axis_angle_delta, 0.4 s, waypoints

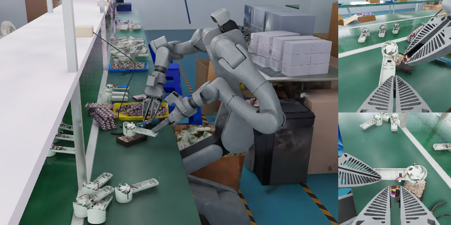R 181 -41 124, 28 45 -85, 90 -43 7, 24. L 150 22 95, 69 -33 -64, -43 -90 0, 2. Base. Camera 248 1780 822, -9 -94 -34, -100 9 0

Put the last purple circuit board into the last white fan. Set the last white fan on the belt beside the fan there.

right position: 0.6 0.9 0.6; rotation: -0.88 -0.44 -0.18 0.8; gripper: 0.0
left position: -0.1 -0.1 -0.1; rotation: 0.28 0.42 -0.86 0.2; gripper: 0.0
base: 0.0 0.0 0.0
